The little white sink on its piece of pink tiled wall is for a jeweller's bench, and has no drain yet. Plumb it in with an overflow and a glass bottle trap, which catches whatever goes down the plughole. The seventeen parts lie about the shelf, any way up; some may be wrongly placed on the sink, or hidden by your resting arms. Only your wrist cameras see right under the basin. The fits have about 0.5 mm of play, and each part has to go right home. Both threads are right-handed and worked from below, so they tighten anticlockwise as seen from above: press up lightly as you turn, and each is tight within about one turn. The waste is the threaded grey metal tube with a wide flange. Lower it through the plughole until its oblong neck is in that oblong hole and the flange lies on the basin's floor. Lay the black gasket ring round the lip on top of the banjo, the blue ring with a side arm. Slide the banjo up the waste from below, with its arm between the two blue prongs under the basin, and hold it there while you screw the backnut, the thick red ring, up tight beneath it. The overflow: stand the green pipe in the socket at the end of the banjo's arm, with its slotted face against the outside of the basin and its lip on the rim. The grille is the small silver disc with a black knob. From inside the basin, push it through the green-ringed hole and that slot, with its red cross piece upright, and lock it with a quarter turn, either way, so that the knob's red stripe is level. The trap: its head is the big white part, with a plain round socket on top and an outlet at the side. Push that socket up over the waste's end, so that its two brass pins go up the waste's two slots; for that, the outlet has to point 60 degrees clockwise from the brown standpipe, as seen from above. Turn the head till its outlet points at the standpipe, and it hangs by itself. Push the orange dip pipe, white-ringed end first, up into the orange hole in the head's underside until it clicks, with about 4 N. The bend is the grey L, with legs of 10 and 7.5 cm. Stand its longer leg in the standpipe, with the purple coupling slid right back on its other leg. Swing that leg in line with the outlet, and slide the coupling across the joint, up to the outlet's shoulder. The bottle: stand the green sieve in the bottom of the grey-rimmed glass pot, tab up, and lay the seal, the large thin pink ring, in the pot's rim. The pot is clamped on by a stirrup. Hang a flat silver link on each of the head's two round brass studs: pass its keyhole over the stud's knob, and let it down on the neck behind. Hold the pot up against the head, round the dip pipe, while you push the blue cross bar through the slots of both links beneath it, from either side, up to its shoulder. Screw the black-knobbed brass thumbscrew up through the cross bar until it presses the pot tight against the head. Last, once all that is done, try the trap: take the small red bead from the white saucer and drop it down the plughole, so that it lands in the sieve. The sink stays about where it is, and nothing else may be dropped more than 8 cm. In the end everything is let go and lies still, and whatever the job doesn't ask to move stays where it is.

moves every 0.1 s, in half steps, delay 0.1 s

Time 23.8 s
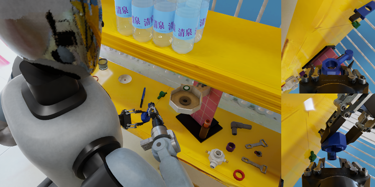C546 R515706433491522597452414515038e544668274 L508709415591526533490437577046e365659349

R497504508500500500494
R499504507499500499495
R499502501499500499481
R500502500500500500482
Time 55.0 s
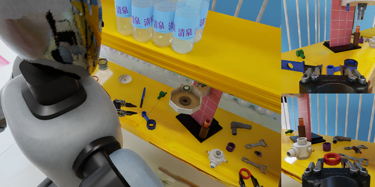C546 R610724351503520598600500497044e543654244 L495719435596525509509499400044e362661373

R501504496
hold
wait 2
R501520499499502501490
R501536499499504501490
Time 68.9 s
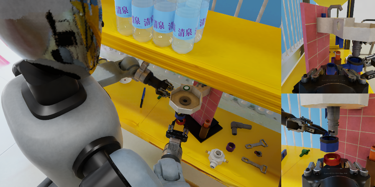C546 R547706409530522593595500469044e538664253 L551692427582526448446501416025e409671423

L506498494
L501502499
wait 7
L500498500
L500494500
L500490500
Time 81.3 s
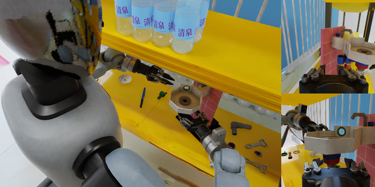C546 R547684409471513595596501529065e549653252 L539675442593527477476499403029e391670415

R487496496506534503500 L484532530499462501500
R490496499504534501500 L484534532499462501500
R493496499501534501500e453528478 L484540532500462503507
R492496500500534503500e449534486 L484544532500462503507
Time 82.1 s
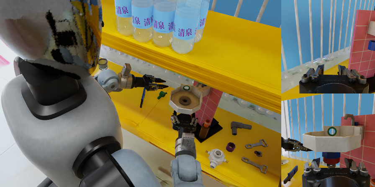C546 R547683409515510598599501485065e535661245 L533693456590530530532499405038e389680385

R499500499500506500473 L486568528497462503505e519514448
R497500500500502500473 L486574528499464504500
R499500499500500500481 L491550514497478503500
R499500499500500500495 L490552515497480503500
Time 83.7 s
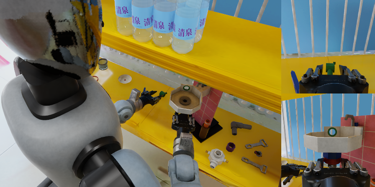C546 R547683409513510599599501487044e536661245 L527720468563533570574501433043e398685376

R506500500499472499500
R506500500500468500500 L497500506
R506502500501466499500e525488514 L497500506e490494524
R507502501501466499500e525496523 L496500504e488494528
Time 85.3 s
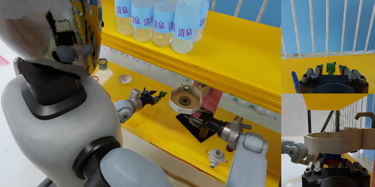C546 R546683408424510564565500576044e558656283 L527721468563533570575501433043e395683384

R501500499500484500500 Le496496513
R501500499500490500500e518476527 Le496496513
Re515480510
hold
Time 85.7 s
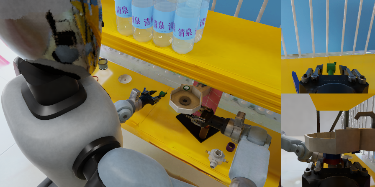C546 R546683408419510558558500581044e560653290 L527720468563533570575501433043e395683385

hold
hold
R500500500500500500522
R500500500500500500522
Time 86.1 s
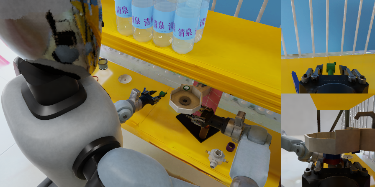C546 R546683408419510558558500581049e561653290 L527721468563533570575501433043e395683386

R500500500500500500516
hold
hold
hold
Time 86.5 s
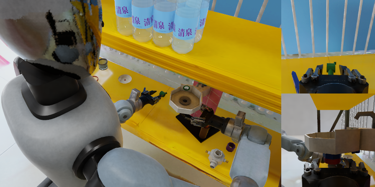C546 R546683408419510558558500581065e561653289 L527721468563533570575501433043e395682386

hold
R499500499501502501500
R497500497501506501500
R497502497501514504500
R496498496504520507500e495502441
R493498496507528507500e486504424
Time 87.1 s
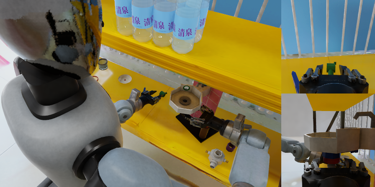C546 R546683408425506566566501575065e559654282 L527721468563533570575501433043e395682386

R490502496507532507500
R484500496508532509500
R486496497508534509500
R489494497510536507500
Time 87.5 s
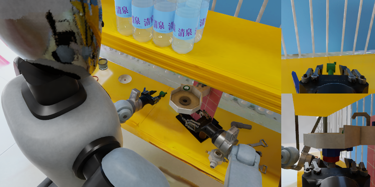C546 R547683409445500584584501555065e554656267 L527721468563533570575501433043e395682386

R486496497511534506500
R487496498511534506500
R490494499511534506500e448526453
R489494497507534504500e445524456
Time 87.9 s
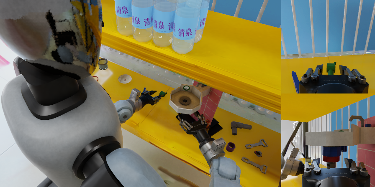C546 R547683409469492595595500531065e546659255 L527721468563533570575501433043e395682386

R490494499504536504500
R490492499504536501500
R493494499501534501500
R493494499501528501500
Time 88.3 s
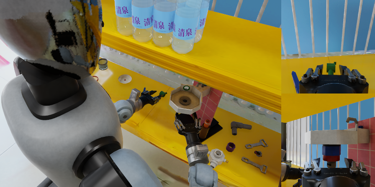C546 R547683409496490599600500504065e537663249 L527721468563533570575501433043e395682386

R493492501501524501500
R497496500501516501500
R497496500501510501500
R503498500500506500473
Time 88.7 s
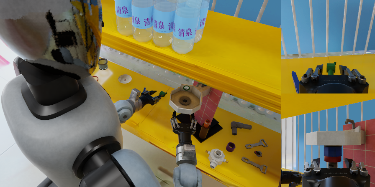C546 R547683409509489599600500491065e532665247 L527721468563533570575501433043e395682386

R497498500500500500473
R500498500500500500481
R500500500500500500495e492506500
R500500500500500500495e492506500
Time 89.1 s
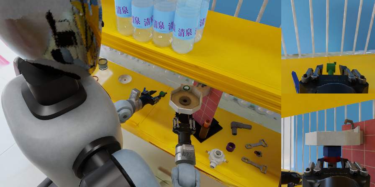C546 R547683409510490599600500490044e531666247 L527721468563533570575501433043e395682386

R500500500501500501495
R499500501500500500505
hold
R500500500500498500500
R503500500500494500500
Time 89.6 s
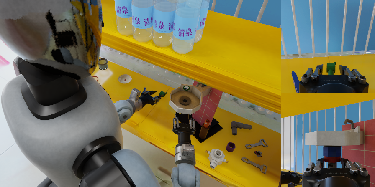C546 R547683409509489599600500491044e531666247 L527721468563533570575501433043e395682386

R503500500500486500500
R503500500500480500500
R506500500499472499500
R506500500499468499500
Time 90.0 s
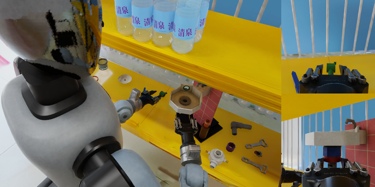C546 R547683409495490599600501505044e535664249 L527721468563533570575501433043e395682386

R506500500500466497500
R504500501501466499500
R504500501501466499500
R504500501500466500500
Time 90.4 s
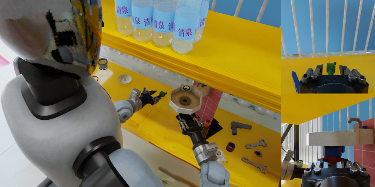C546 R546682408470489595595501531044e543662255 L527721468563533570575501433043e395682386

R504500501500472500500e518508547
R501500501501476499500e514508543
R501500501500484500500
R500500500499490499500
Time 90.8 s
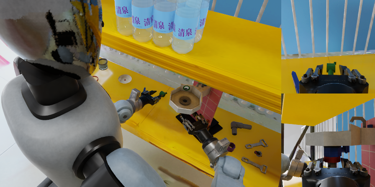C546 R546682408453489588588500547045e546662263 L527721468563533570575501433043e395682386

hold
hold
hold
hold
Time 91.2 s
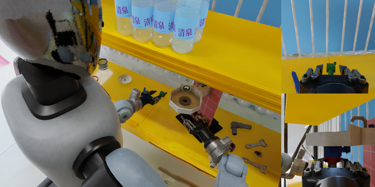C546 R546682408452490587587500549045e548662264 L527721468563533570575501433043e396683386

R500498500501500501515 L515520516
R500498500501500501515 L529542533500500497500
R513504479500500500511 L528542531499500499496
R526508458 L520536523
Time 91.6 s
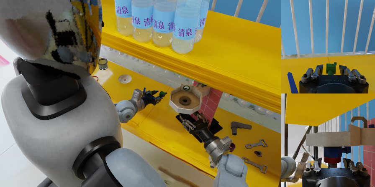C546 R546682407451489586587500549059e548661263 L531726473563533571575500433042e399684388

R537512441 L517520514499502499491
R534510441 L511514509499500499493
R523508461 L504508504500500500495
R511504486 L503504500500500500481
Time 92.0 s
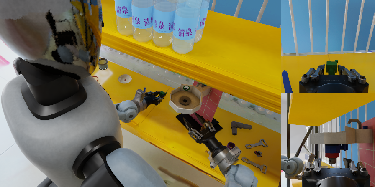C546 R552684397451489587587500549059e548659259 L533729475563532570574499433034e403685390

L501502499500500500482
L501500499500500500488
L501500499500500500490
L501500499500500500490
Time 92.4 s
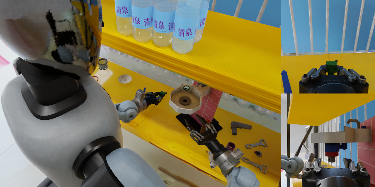C546 R553684397452489587587500549059e548659258 L533729475563532570574499433026e403685390

L500500500500500500490
L500484500
L500468500
L500468500
L497474503
L496480501e490494513
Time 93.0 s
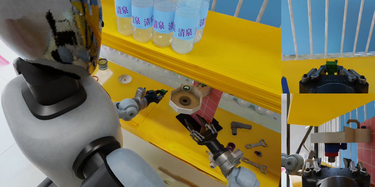C546 R553684397452489587587500549059e547659258 L534724474564533570574499433026e402684390

L497478503e490494513
Re493508501 L500482500
Re493508501 L501482499
L499484501
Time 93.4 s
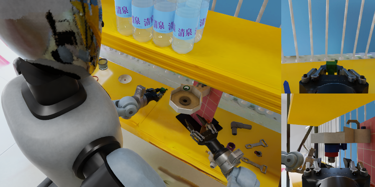C546 R553684396452489587587500549059e547660258 L533720475563533570574499433026e401684391

L499486501
L497486503
L497490503
L497494503
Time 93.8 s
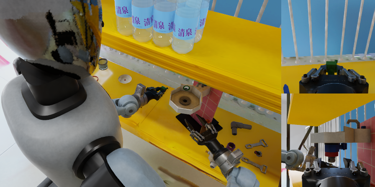C546 R553684396452489587587500549059e547660258 L534718475564532570574499433026e401684392

L496498501
L496498501
hold
hold
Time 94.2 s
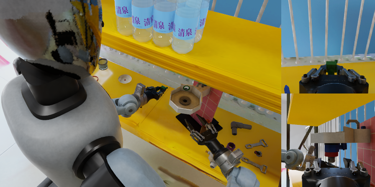C546 R553684397452489587587500549059e547660258 L533718475564532570574499433026e401684390

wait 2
L497510483500494500490e507506482
L493526445500482500490e523518435
L495536401499474499490e538524396
L499532405497480500490e533516408
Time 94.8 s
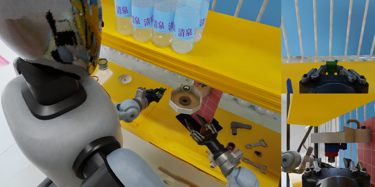C546 R553684397452489587587500549059e547660258 L531720466554531578582500443026e403686383

L503516449497492500490e514506458
L501504490
hold
hold
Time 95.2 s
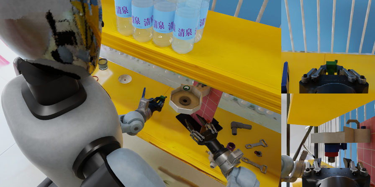C546 R553684397452489587587500549059e547660258 L531723460551532580584500446026e406687375

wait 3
L503516497
L503534497
L501536496e496498535
L501526499e494496545
L504508501
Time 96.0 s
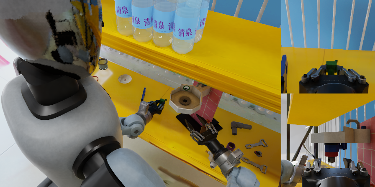C546 R553684396452489587587500549059e547660258 L531728460551532580584499446026e407687378

L501502499
L500500500501500499514
L500500500501500499514
L499502499501500501511
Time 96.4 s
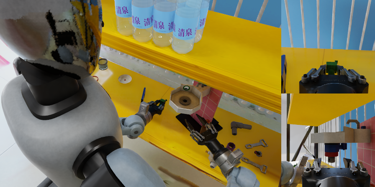C546 R553684397452489587587500549059e547660258 L532729460551531580584499446036e406687381

hold
hold
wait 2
L490484484
L482470470
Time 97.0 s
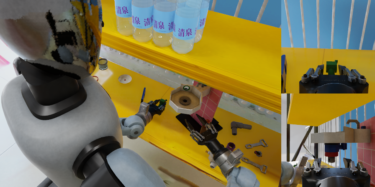C546 R553684397452489587587500549059e547660258 L531728459551531580584500446039e404686381

L475460457501506501500e450486510
L466458455503508503500e439480521
L455466454513522513500
L451476450520536523500
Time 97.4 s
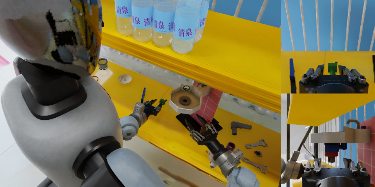C546 R553684396452489587587500549059e547660258 L525720450556530577580506440039e393681385

L442488456528546534500
L448490453531554537500
L452496460532556538500
L458498466535558538500
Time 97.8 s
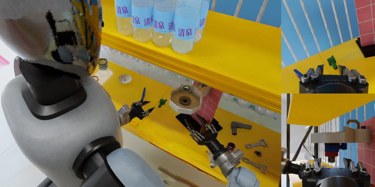C546 R553684396452489587587500549059e547660258 L514718442573532560547539421039e375665402

L468502473535558538496
L475506480536556540500
L483504489538556538500
L493504496538556536500
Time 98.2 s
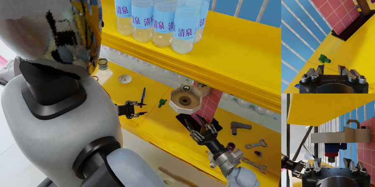C546 R553684396452489587587500549059e547660258 L508720437583542536498567426036e369644423

L501504504538554536500
L506504509539554537500
L514498517539554537500
L521496521539554537500
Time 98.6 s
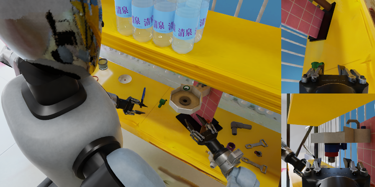C546 R553684396452489587587500549059e547660258 L508722438579559516451577458036e373631436

L528492526538550533500
L529494530537546531500
L532492530534544531500
L538486530531542529500
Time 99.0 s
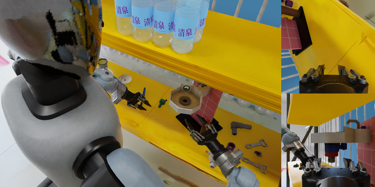C546 R553684396452489587587500549059e547660258 L512723442565576506424565501036e380631441

L542482537534542529500
L545482540535544530500
L546480539531540529500
L544480538530536527500
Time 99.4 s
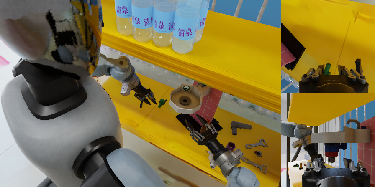C546 R553684396452489587587500549059e547660258 L519721448548587507418542540036e393638445

L532484530524528521500
L525486523518520516500
L511494514508510509500
L507496504
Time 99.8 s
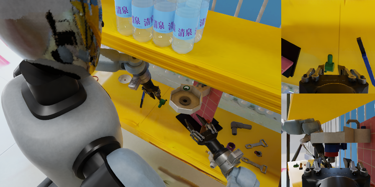C546 R553684396452489587587500549059e547660258 L524718453539591512422526557036e404642448

hold
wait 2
L508528500
L520554500500498503500
L517558497499498504493
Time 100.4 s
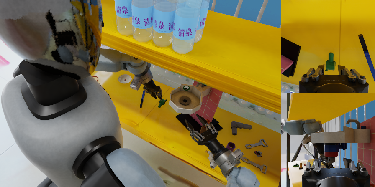C546 R553684396452489587587500549059e547660258 L526723453538592513421525557036e407644448

L514546500500498503493
L507530504501498501489
L504520499499500501492
L500510500500500500480
